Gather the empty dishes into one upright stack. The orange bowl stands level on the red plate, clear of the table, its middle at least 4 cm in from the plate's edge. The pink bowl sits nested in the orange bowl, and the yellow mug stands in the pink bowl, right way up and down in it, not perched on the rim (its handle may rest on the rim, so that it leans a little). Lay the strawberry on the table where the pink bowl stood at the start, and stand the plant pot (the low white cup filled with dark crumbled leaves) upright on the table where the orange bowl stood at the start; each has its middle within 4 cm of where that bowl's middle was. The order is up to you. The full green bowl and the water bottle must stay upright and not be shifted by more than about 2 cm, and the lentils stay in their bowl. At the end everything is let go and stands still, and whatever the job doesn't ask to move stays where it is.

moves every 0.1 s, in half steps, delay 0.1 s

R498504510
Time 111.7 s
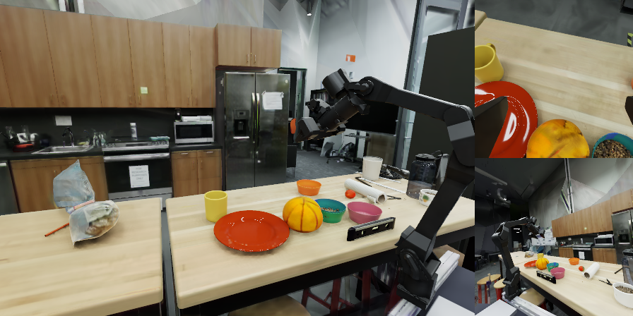C514 R560531446454564562580500559087

R496518537499502494500
R496538575499506487500
R496560608496508482500
R504578635497510479500
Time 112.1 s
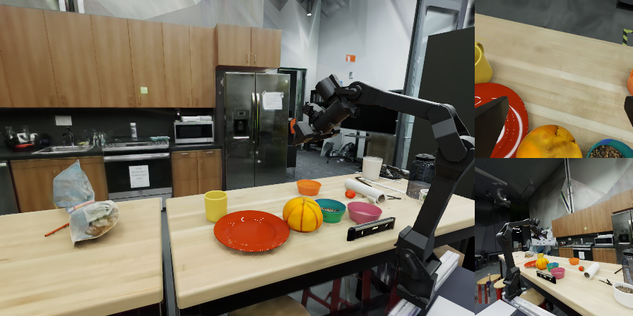C514 R559536456459567562582497557086

R517600649494510478500
R533620655493510477500
R548634650492510477500
R559638636492508479500
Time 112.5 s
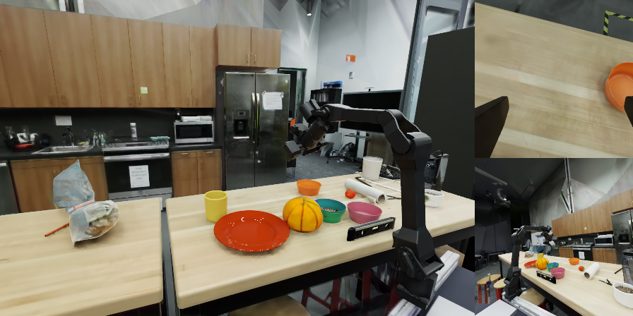C514 R563558485474575561584487552086

R566634617491506482500
R564620594491506485500
R553596566492504488500
R530560537497502493500
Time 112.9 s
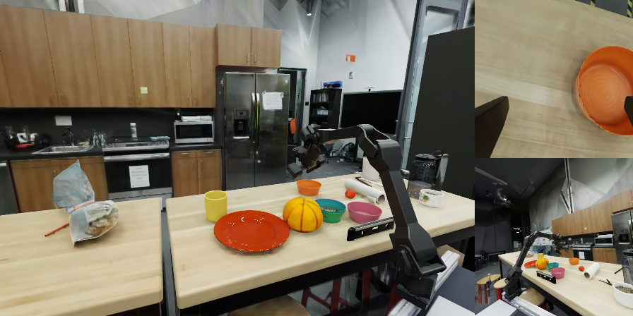C514 R576585507487582556585480549086

R511522515
R502500504
hold
hold
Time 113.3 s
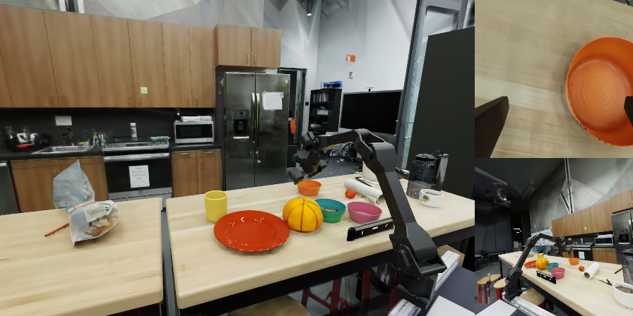C514 R579590510489582556585479549086

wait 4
R500522518
R498562552500502500500
R495576560
R500544533
R499510507
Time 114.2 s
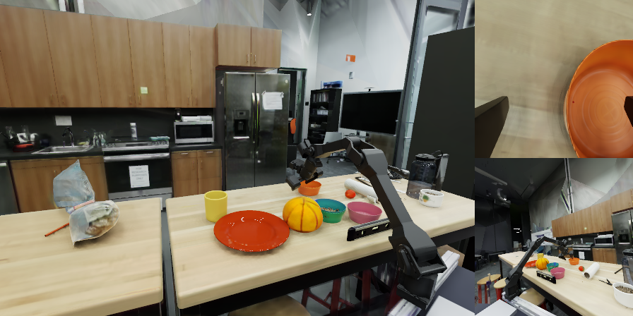C514 R578601518490583555585479548086

R500496500
hold
hold
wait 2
R501500502500500500460
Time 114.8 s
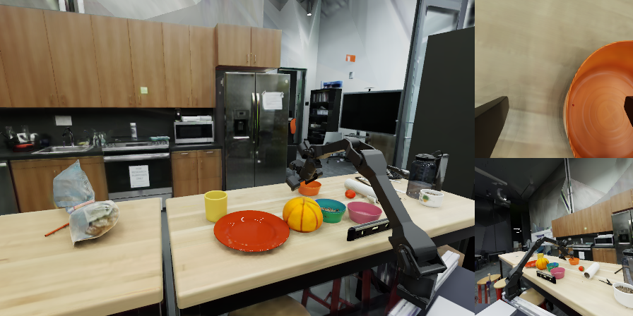C514 R578601518489582556585478548086

R500500500500500500460
R500500500500500500460
R499502498498500501460
R500498500500500500472
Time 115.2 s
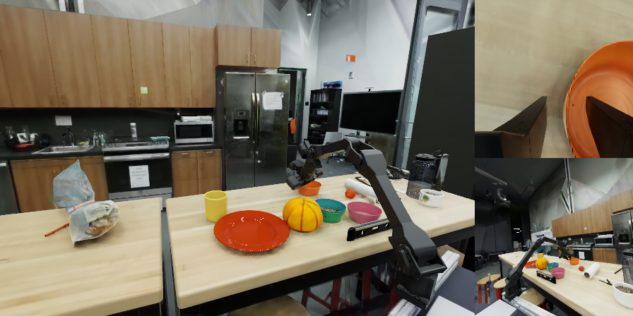C514 R578601518489582556585478548022

R498498501500500500485
hold
hold
hold
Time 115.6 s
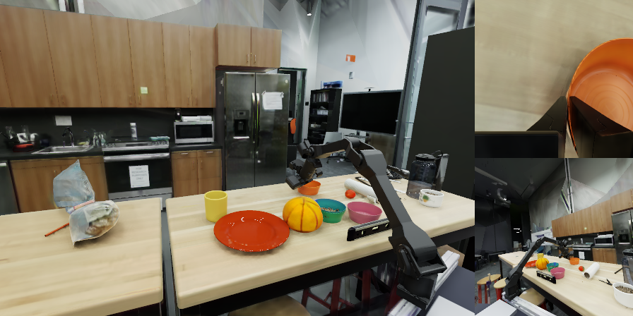C514 R578601518489582556585479548002

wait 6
R476474482500494500499
R425418438500484500499
R390376397500474500499
R408388404503478501499
R462448452501490502499
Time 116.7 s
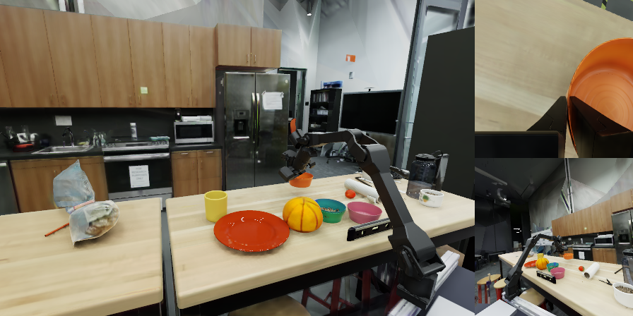C514 R563584505482582554578478559002

R498494490
R505502502
hold
hold
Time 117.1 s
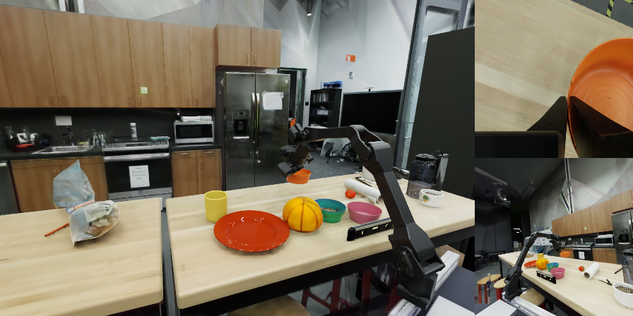C514 R561580502481582553577479560002

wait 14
R484504490499496498499
R445506464500488500499
R398512424500474500499
R361518382500464500499
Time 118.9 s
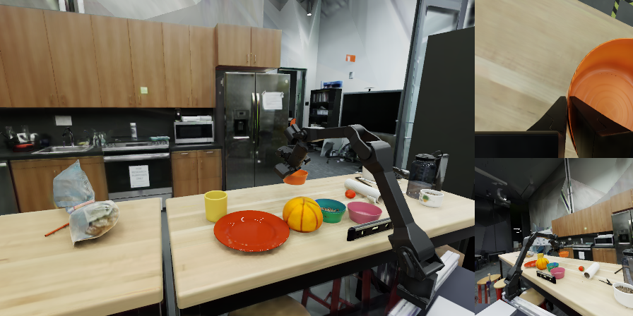C514 R554581497478582552573479565002

R344524346500456500499
R347526316502450499499
R365532294500448500499
R391534288500450500499
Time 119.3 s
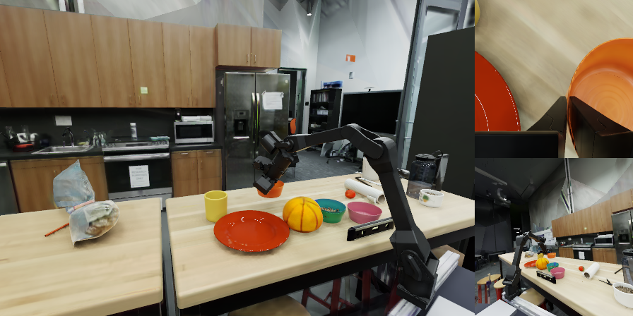C514 R527585469465582544553479582002

R423532298500454500499
R451528324500460500499
R471522363500468500499
R489516419500482500499
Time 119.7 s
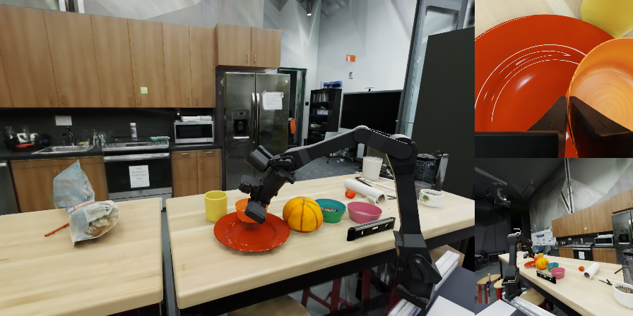C514 R510591425451582529521479595002

R498506468500492500499
R500500496
R499498503
hold
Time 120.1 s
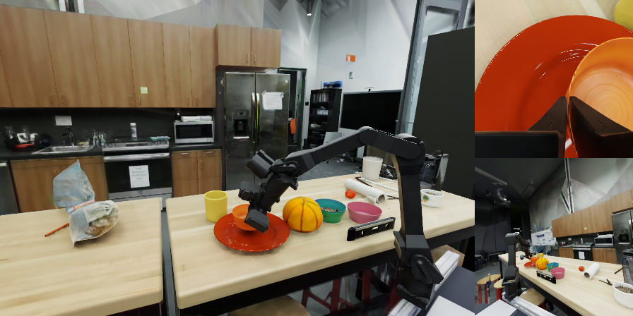C514 R509592418449582526516479596002

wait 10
R503512496
R505520496
R505522496
R503520496
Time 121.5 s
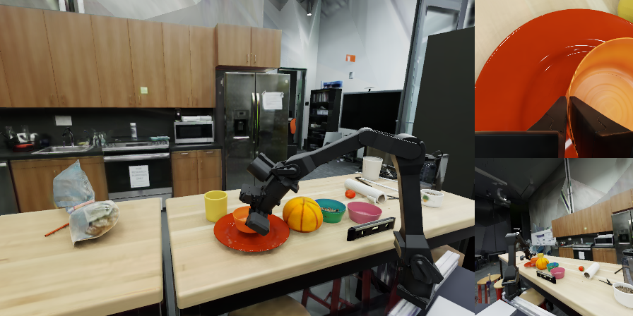C514 R510595418450582526516479596002

R503518496
R503516496
R501510497
R500506500
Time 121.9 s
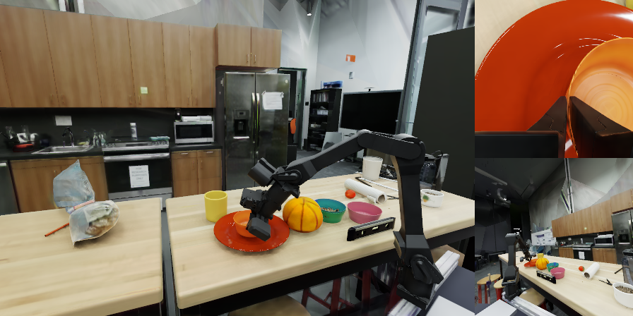C514 R510598417449582526515479597002

R501504502500502500535
R500502500500502500535
R501488502502500499527
R500476500500500500505
